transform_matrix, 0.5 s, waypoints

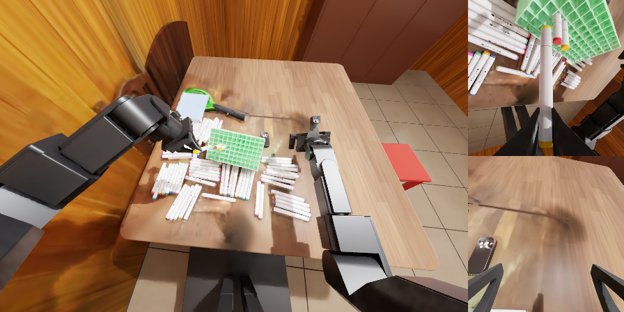R 612 -277 144, 85 -11 -51, -4 -99 15, 99. L 472 140 247, -7 -50 -86, 35 -82 45, 13. Base. Camera 220 23 646, 50 0 -87, 0 -100 0
right matrix: 0.519 -0.038 0.854 0.612 0.108 -0.988 -0.109 -0.277 0.848 0.149 -0.509 0.144; gripper: 0.099
left matrix: 0.936 0.347 -0.066 0.472 0.269 -0.821 -0.504 0.140 -0.229 0.454 -0.861 0.247; gripper: 0.013
base: 0.000 0.000 0.000

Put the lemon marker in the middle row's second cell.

right matrix: 0.518 -0.038 0.854 0.612 0.108 -0.988 -0.109 -0.277 0.848 0.149 -0.508 0.144
left matrix: 0.936 0.348 -0.057 0.493 0.275 -0.820 -0.502 0.128 -0.221 0.454 -0.863 0.220; gripper: 0.000
